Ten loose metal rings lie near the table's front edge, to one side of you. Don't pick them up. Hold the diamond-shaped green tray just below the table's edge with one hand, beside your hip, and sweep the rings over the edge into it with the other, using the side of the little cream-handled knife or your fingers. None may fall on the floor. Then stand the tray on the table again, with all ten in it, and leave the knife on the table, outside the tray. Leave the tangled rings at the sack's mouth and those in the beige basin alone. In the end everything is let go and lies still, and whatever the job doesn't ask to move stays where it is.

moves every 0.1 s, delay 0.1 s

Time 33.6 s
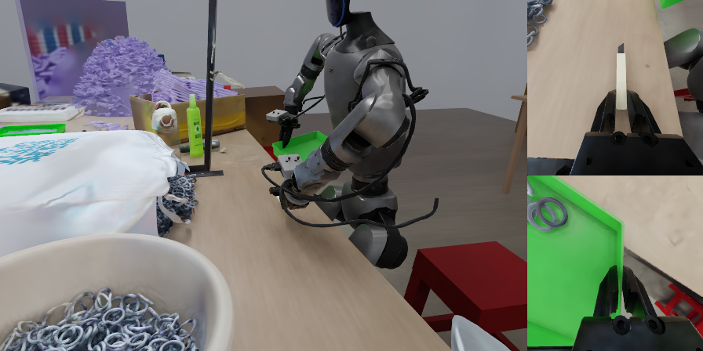C521 R516592554478595478428500570005e545510546 L515594444482569570597499526014e544529389

R472501466 L504508465
R473501466 L503511474
R474501468 L503513480
R474501467 L503514486
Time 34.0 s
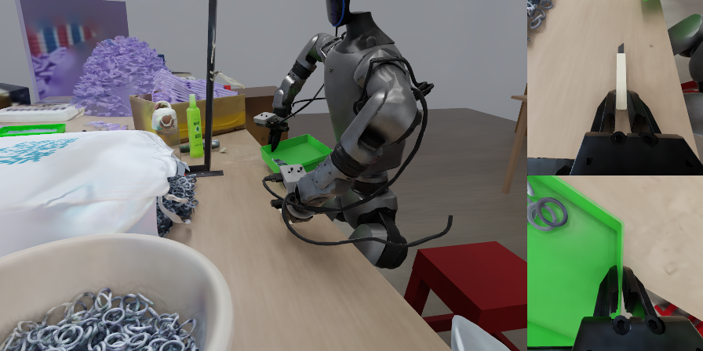C521 R506592543478595479429499570005e542511546 L516596434482568571597499526014e547528387

R475501466 L503514491
R476501468 L503514494
R477502469 L503510494498499499519
R475501468 L503507494497499499519
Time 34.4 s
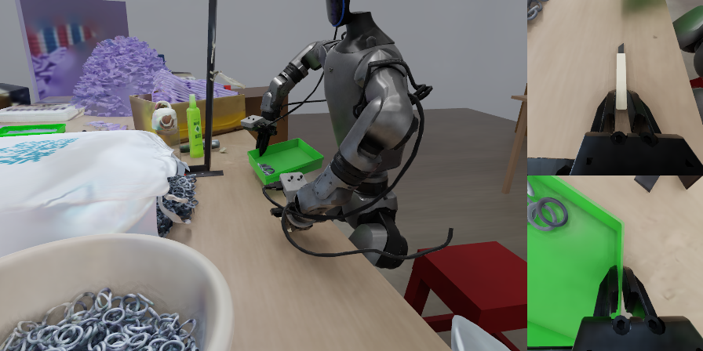C521 R497592532478595478430500571005e538516545 L515599432482568571597499526015e546530388

R474500468 L503504494497500499516
R474500469 L504504495
R474500469 L504504494
R474499471 L504504494
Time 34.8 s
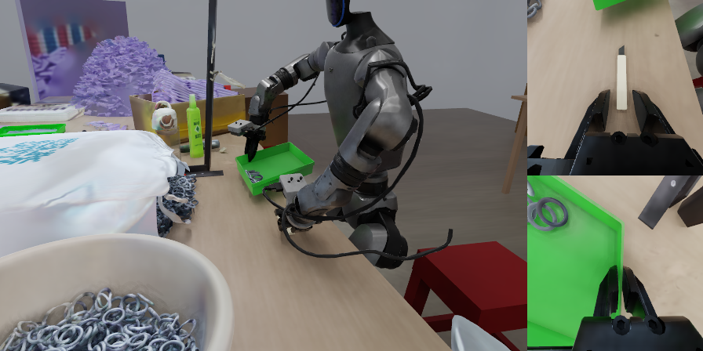C521 R489593521479595478429501571005e532524542 L515600432481568571597499526032e546530388

R474500473 L504494491
R473501472 L504484489
R474502473e479519479 L505472486
R475501477e482516480 L506466487
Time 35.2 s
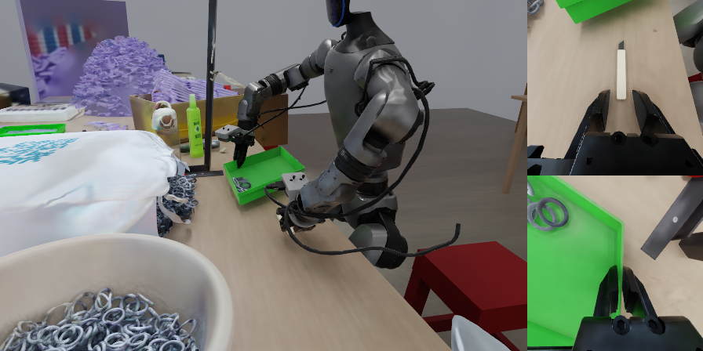C521 R480595510480596478429502571005e523531536 L517596427482571568597500526032e549526387

R481498484 L504472491
R481498488500500504496 L503475495
R486501489499499504496 L502476495
R488504489499499504496 L500482494
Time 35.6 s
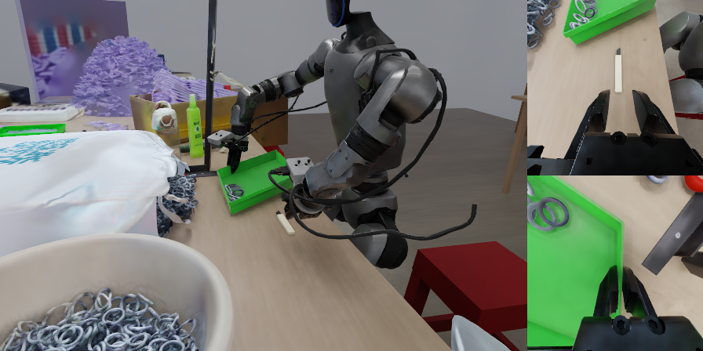C521 R478598508481596480430501572005e520534532 L519588424483571568597499525032e552519386

R488503491499498505496 L499490500
R491501492499498503520 L498497502
R494500493499498502520 L498498501
R495498493500498502515 L498498500
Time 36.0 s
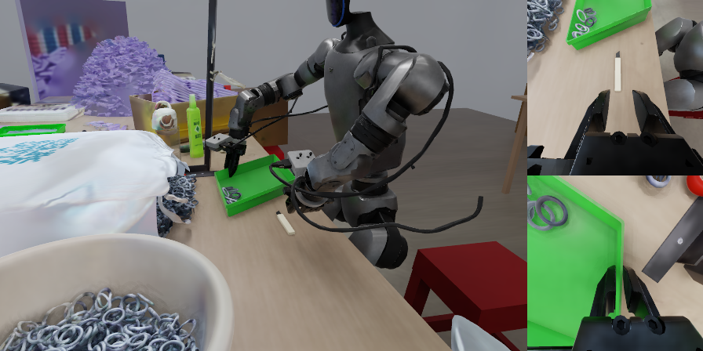C521 R476600507479596480430500571015e520536530 L519585423483570569597499525032e554516385

R496496492 L498499500
R496497491 L498499500
R496497491
R496497494
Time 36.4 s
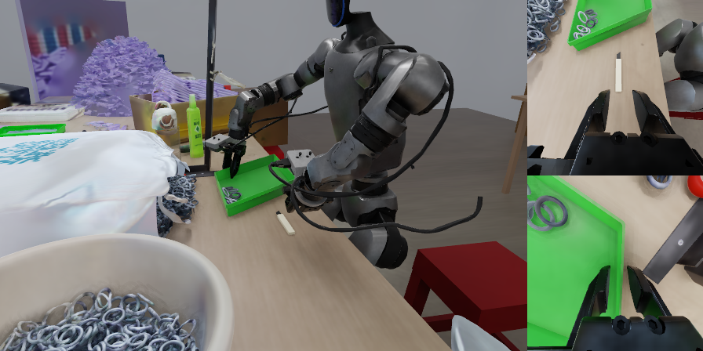C521 R476600506479596480430500571023e519536530 L519584423482570569597499526032e554516385

R496497495
R496497496
R498488500
R500479503
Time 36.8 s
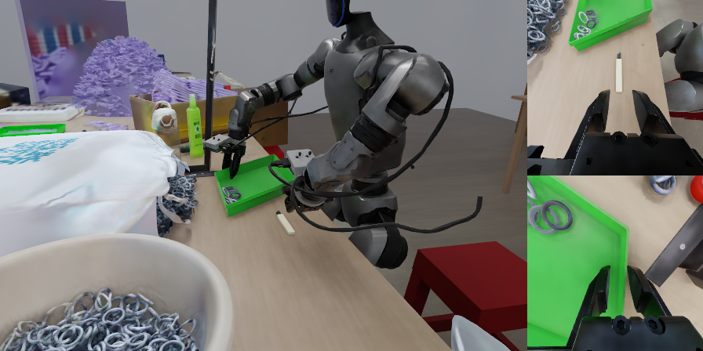C521 R476599505479596479429500570023e519536530 L518584423482570569597499526032e554516385

R503472505
R505474504
R506477503
R504481501
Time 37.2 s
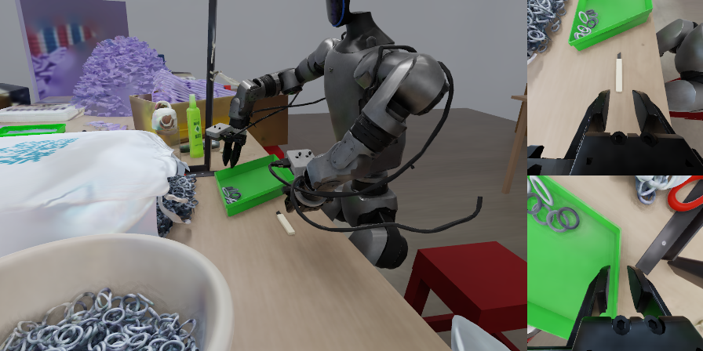C521 R476591507478595480428498570023e520532533 L518584423482570569597499526032e554516385

R504487501
R503489502
R502490502
R502491502
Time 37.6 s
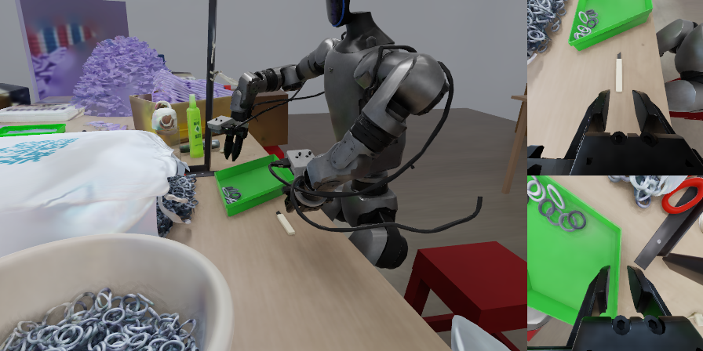C521 R477587507478595479428499570024e521530535 L518584423482570569597499526032e554516385

R502492501
R501492502
R501492503
R501492502
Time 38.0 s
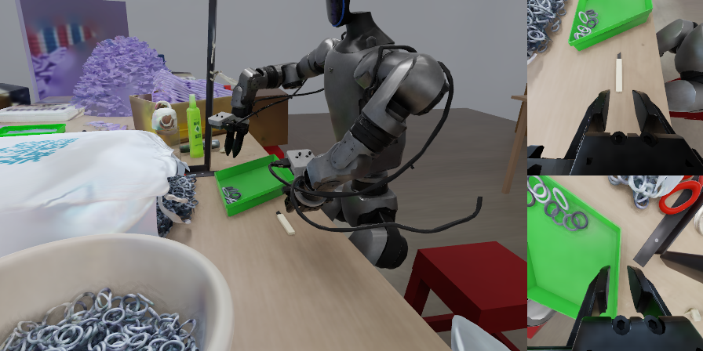C521 R478584508478595479428499570024e521528536 L518584423482570569597499526032e554516385

R501494501
R501497500
hold
hold
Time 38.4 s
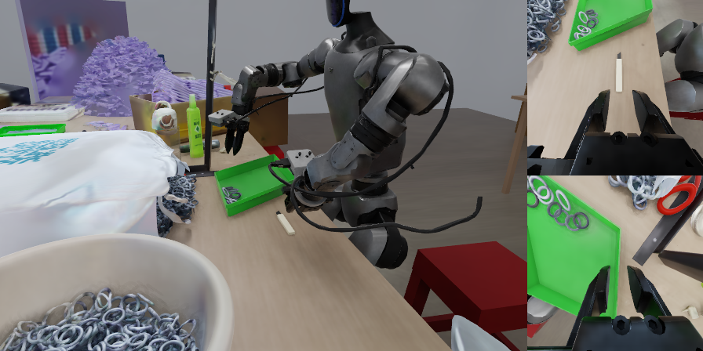C521 R478583508478595479428499570024e521527536 L518584423482570569597499526032e554516385

hold
hold
hold
hold
hold
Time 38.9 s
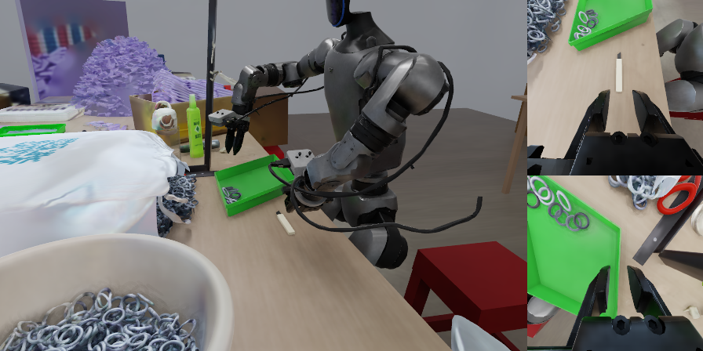C521 R478582508478595479429500570024e521527536 L518584423482570569597499526032e554516385

hold
hold
hold
hold
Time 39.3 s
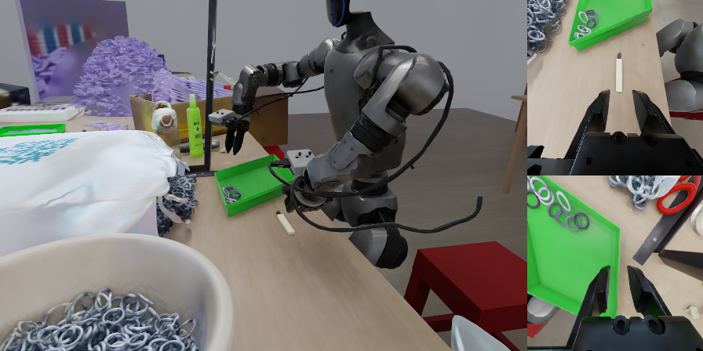C521 R478582508478595479429500570024e521527536 L518584423482570569597499526032e554516385

hold
hold
hold
hold
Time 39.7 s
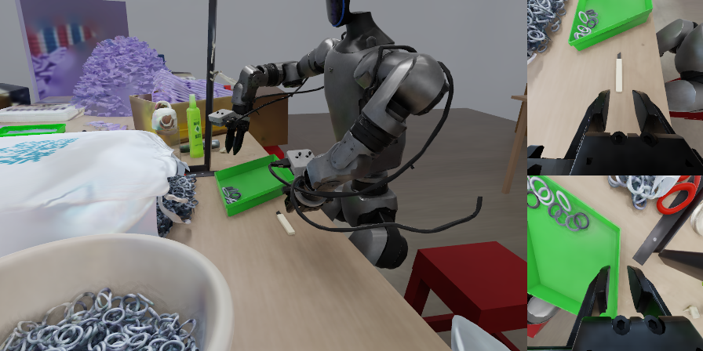C521 R478582508478595479429500570024e521527536 L518584423482570569597499526032e554516385

hold
hold
hold
hold
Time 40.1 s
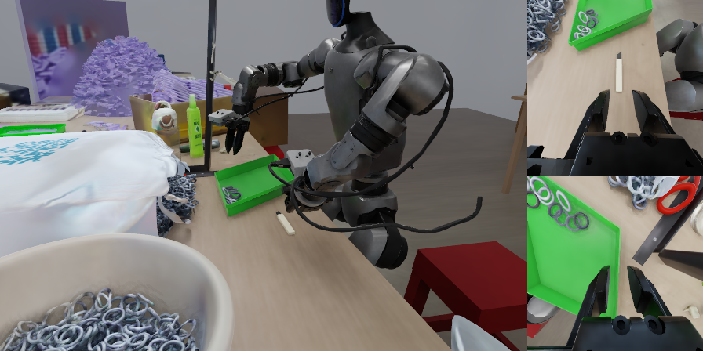C521 R478582508478595479429500570024e522527536 L518584423482570569597499526032e554516385

done
